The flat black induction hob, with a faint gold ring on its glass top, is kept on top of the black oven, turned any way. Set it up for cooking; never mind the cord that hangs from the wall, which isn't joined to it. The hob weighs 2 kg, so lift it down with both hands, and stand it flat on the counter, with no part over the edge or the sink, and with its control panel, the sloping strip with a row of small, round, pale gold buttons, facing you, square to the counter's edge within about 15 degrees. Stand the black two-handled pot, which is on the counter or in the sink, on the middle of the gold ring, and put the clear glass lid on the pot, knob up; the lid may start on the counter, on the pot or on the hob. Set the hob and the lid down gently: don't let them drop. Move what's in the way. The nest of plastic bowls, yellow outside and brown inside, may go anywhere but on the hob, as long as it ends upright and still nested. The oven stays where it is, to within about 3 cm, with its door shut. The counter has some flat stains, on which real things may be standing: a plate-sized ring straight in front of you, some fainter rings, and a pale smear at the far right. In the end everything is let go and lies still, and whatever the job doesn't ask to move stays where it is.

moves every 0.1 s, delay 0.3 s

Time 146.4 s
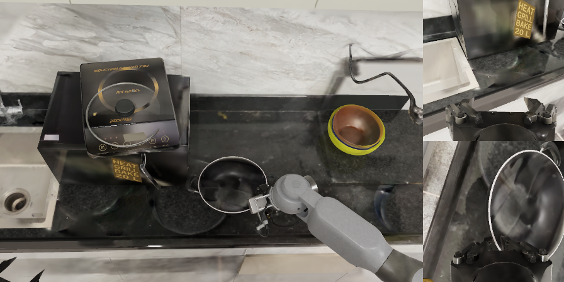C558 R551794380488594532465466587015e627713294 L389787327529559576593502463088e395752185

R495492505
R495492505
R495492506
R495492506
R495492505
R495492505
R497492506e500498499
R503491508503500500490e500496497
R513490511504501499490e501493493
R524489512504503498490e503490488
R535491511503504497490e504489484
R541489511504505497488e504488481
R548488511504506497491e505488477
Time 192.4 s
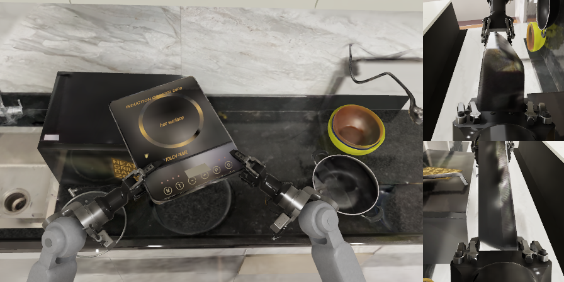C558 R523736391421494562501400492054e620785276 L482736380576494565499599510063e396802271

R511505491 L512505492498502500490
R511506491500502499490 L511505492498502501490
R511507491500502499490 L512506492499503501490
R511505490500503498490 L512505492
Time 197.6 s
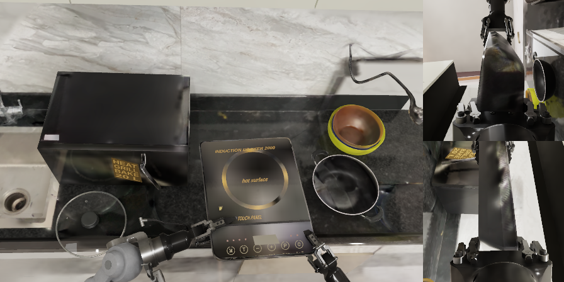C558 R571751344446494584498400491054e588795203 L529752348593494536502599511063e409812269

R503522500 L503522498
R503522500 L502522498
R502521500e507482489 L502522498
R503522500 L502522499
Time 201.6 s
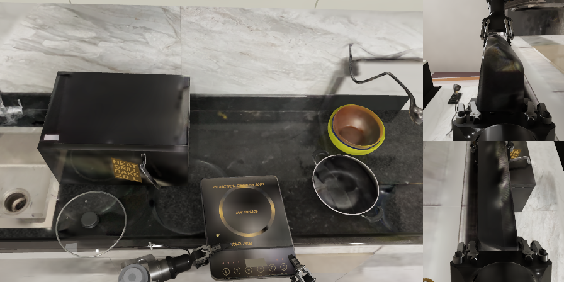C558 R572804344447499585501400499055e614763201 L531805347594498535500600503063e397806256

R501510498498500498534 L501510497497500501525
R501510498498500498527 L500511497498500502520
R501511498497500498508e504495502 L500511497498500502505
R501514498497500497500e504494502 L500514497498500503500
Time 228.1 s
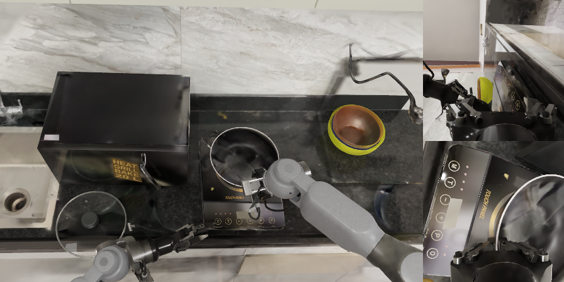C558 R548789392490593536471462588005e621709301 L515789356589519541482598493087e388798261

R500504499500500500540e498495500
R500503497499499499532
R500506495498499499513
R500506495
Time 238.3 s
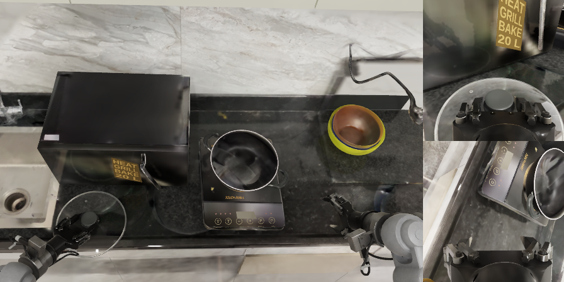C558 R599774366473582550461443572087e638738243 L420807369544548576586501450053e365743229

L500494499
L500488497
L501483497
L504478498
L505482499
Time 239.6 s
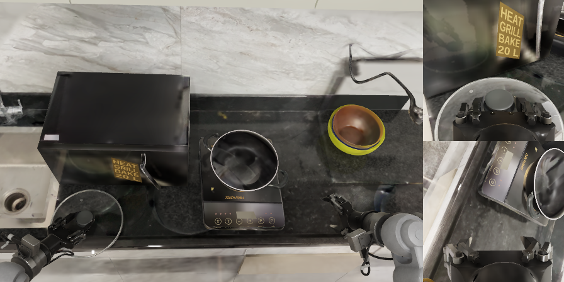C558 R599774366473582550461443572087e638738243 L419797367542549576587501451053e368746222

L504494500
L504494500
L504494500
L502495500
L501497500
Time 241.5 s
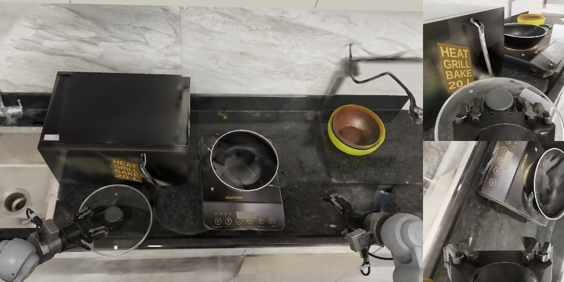C558 R599774366473582550461443572087e638738243 L458778359573549547552503415053e363736242

L536488478499514498490e501501525
L513496492499505499490e500502510
L502501499
hold
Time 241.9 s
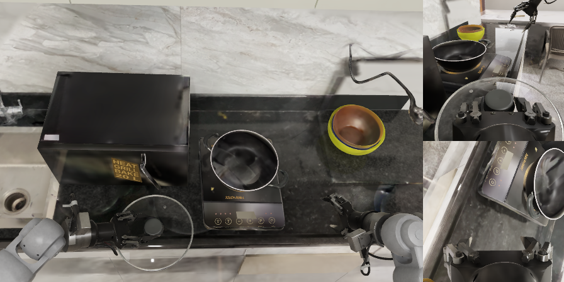C558 R599774366473582550461443572087e638738243 L479771348585547525527502404053e362734255

L500502500
L500502500
L500502500
L503500503e500500505
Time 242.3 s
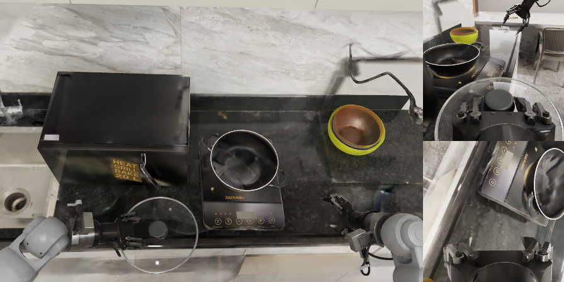C558 R599774366473582550461443572087e638738243 L479771348585547524527501404053e362734257

L511495509499500497490e501499515
L522489518499500494490e503497528
L531486527499499493490e506494541
L540484533498499492490e511490552
L548484538498499493490e518485560
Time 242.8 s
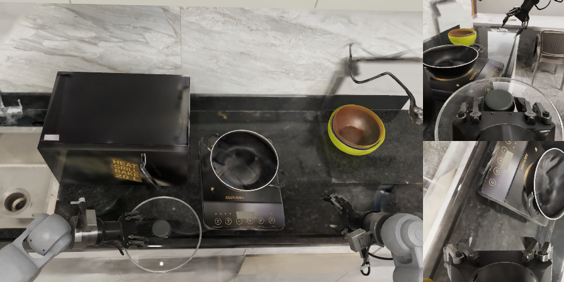C558 R599774366473582550461443572087e638738243 L486768352587543523526498403053e364733267

L553487543497497495490e526478565
L556490546496495496490e534471566
L557496548496494499490e543464564
L555502550497492503490e551458559
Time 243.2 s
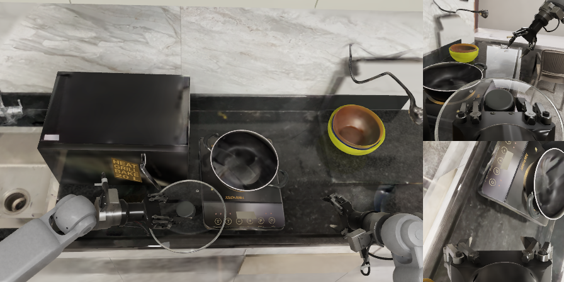C558 R599774366473582550461443572087e638738243 L507761367591534523528490404053e373725289

L552506552499490506490e558454551
L546509552501488508490e563452541
L537509552503487509490e565453531
L528507551505487510490e565455521
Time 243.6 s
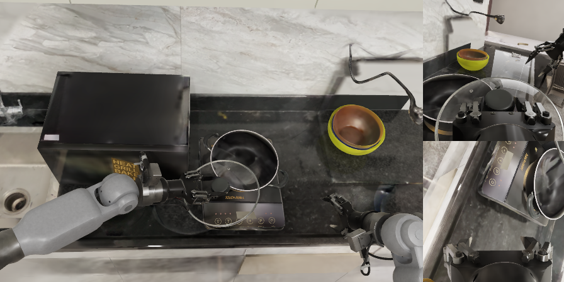C558 R599774366473582550461443572087e638738243 L530762386587539531539486409053e393710311

L519503550507486510490e562460512
L512499546508487509490e555466506
L507496539507489508490e546473501
L502494531506491506490e535481499
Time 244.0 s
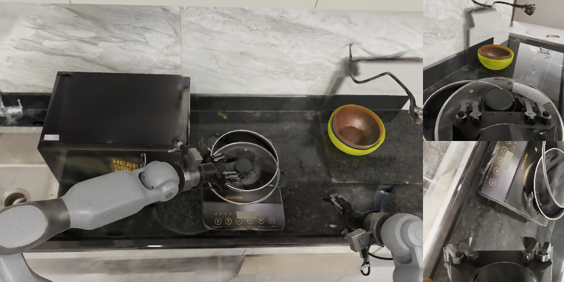C558 R599774366473582550461443572087e638738243 L542765404575547548555496417053e416694320

L499493521505494503490e520488498
L496495512503497502490e508495499
L495497508502498501490
L495497507
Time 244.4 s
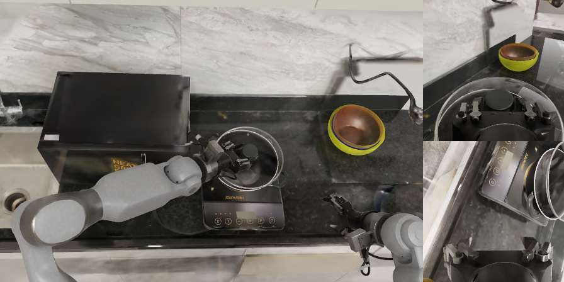C558 R599774366473582550461443572087e638738243 L545764412567548556562504422053e429687321

L496497506
L496497506
L496497506
L497498504
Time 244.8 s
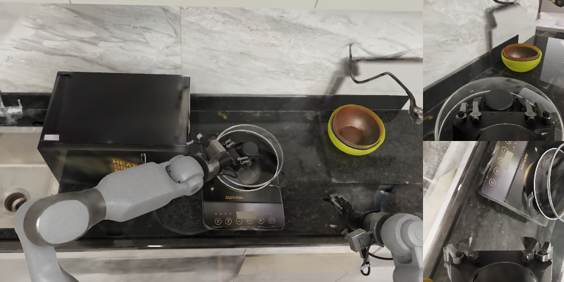C558 R599774366473582550461443572087e638738243 L545764412566548557563505422053e430686321

L498498503
L499499502
L499499501
hold
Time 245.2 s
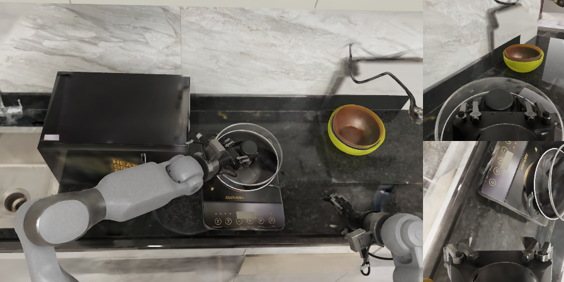C558 R599774366473582550461443572087e638738243 L544764413566548558564506423053e430686321

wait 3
L500506500
L500512500
L500518499
L501515497e493516508
L502515497e491518509
L502514497
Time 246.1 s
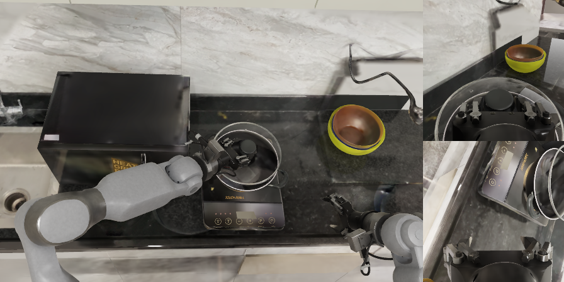C558 R599774366473582550461443572087e638738243 L543767415565548559564507423053e429689323

L503511497
L502508498
L502509498e494514506
L501511498e493516507
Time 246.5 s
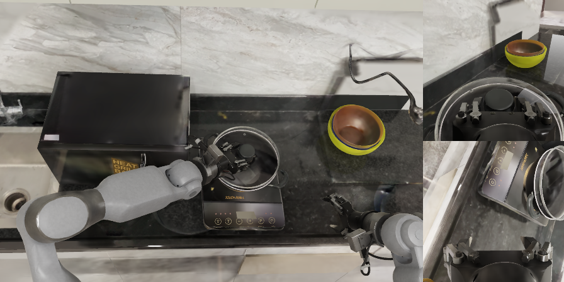C558 R599774366473582550461443572087e638738243 L543771414566548559564506423053e428694325

L502510498
L503505498499500500523
L503501498500500500523
L502502497500501500519
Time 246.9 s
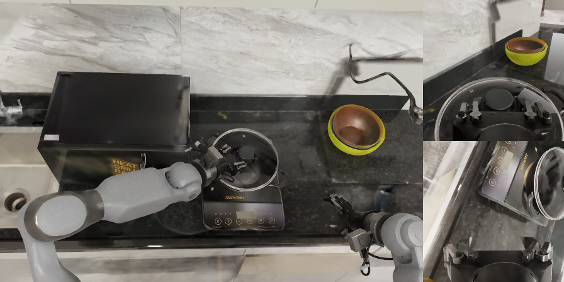C558 R599774366473582550461443572087e638738243 L543775414565548559564506424055e426696326

L502506496499501501505
L501507495
L501507495
L502506496
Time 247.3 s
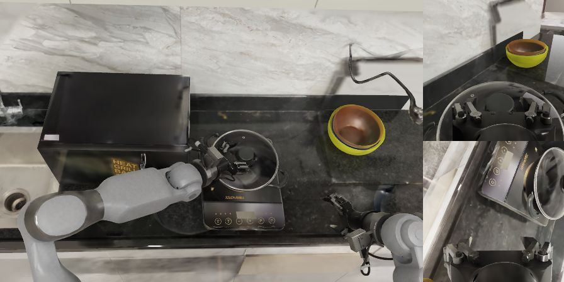C558 R599774366473582550461443572087e638738243 L543773415565547560564507424075e426697327

L499500495499501500508
L496493493499500500508
L494487494500500500506
L495484495e485500495
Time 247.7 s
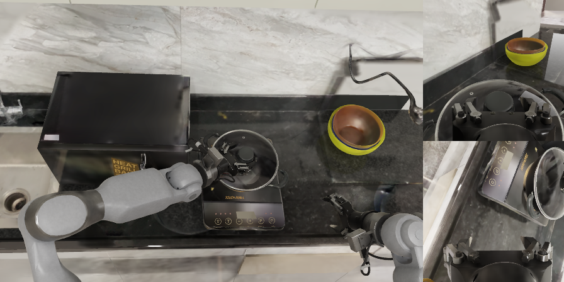C558 R599774366473582550461443572087e638738243 L544774414565548559564507423077e426697326

L494485495e484502495
L494487497
L494490494500500500505
L493489492500500500505
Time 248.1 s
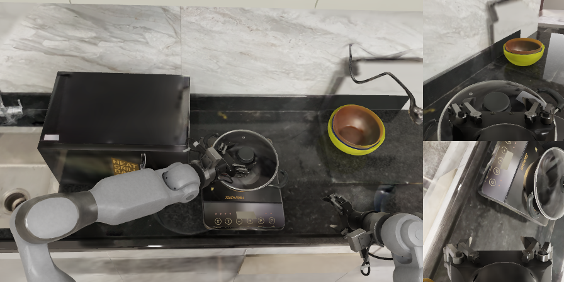C558 R599774366473582550461443572087e638738243 L541770411566548558564506423083e422695324

L493489490
L494490490
L493490490
L493490489
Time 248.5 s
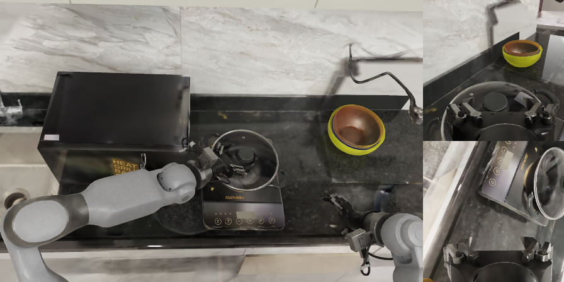C558 R599774366473582550461443572087e638738243 L539766407566548558563506423087e418693321

L493491491
L495493491
L495495492
L496495493
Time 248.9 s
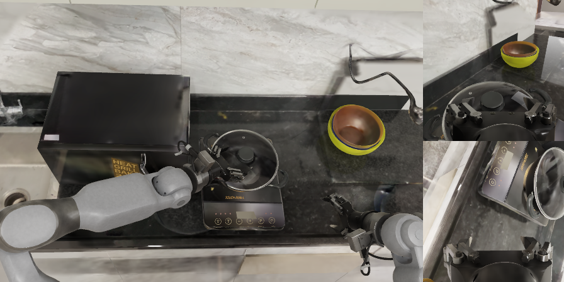C558 R599774366473582550461443572087e638738243 L537763403566548558563506423087e415691319

L495496494
L496496495
L496496495
L496496496
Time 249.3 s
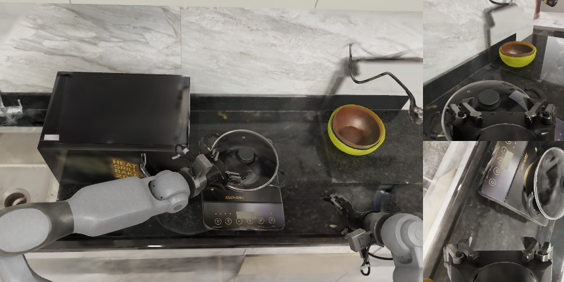C558 R599774366473582550461443572087e638738243 L536762400566548558563506423087e413690317

L497496496
L497497497
L497497497
L496496497
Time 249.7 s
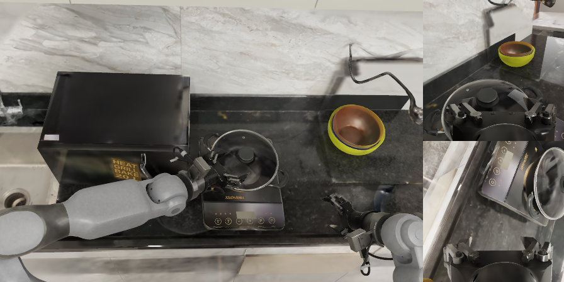C558 R599774366473582550461443572087e638738243 L535761398566548558563506423087e411690316

L497496497
L497497497
L497497497
L497497497
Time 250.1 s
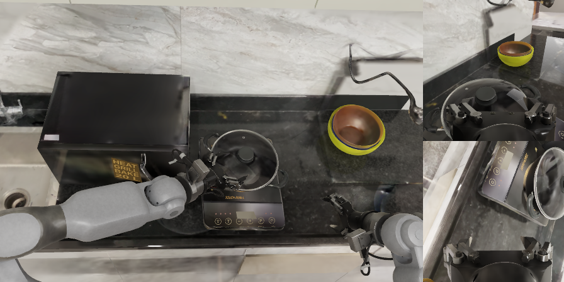C558 R599774366473582550461443572087e638738243 L534761396566548558563506423087e410689315

L497496497
L497496497
L497496499
L498498500
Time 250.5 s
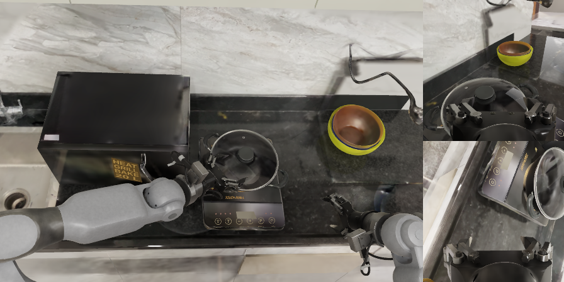C558 R599774366473582550461443572087e638738243 L533761394566548558563506423087e409689314

L498498501
L499498501
L499498502
L499498501
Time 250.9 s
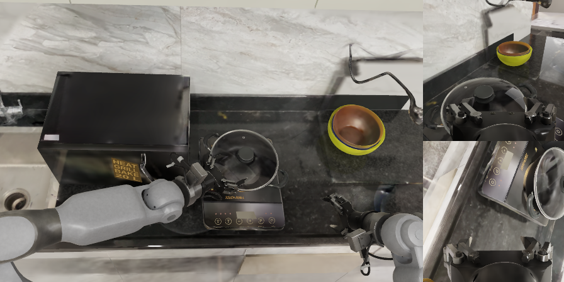C558 R599774366473582550461443572087e638738243 L533760394566548558563506423087e408689313

L499498501
hold
hold
hold
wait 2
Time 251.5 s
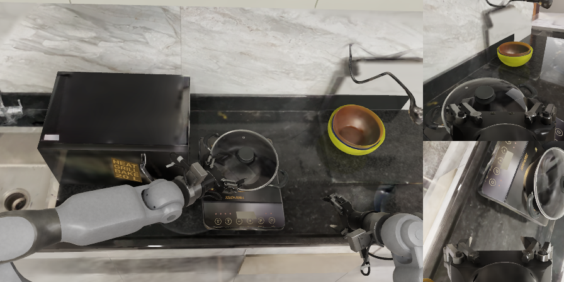C558 R599774366473582550461443572087e638738243 L533760394566548558563506423087e408689313

hold
hold
hold
hold
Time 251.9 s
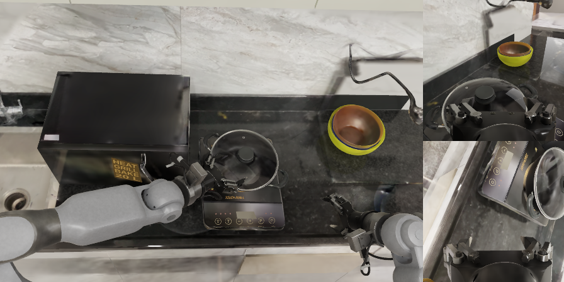C558 R599774366473582550461443572087e638738243 L533760394566548558564506423087e408689313

hold
hold
hold
hold
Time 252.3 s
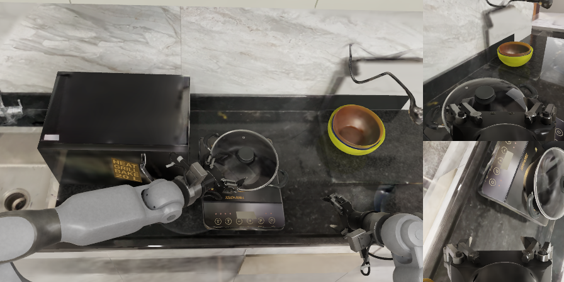C558 R599774366473582550461443572087e638738243 L533760394566548558564506423087e408689313

done
